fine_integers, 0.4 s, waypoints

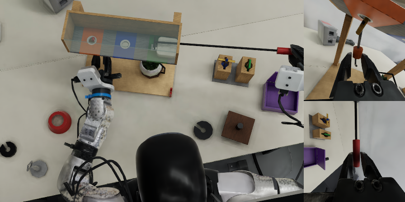R 285 -335 271, 85 12 -52, 53 -5 85, 16. L 415 113 130, 99 -14 -1, -13 -93 34, 19. Camera -5 42 1085, 27 -4 -96, -16 -99 0
28541,-33454,27120,16267,16450,10371,1577,41518,11269,13027,20028,2098,19379,1874

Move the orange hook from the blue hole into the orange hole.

28537,-33479,27100,16264,16452,10368,0,41779,12717,13416,21081,26,20664,0
